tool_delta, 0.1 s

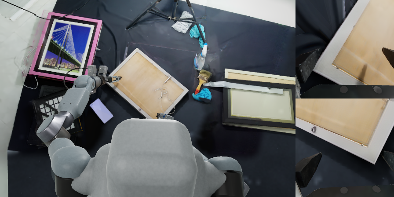R 42 1448 300, -25 87 43, 89 38 -26, 101. L -184 1446 579, 41 79 46, 91 -38 -17, 101. Camera 1490, 1 96 29, 100 -1 0

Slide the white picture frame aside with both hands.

R496500482503501501500 L509499492498498499500
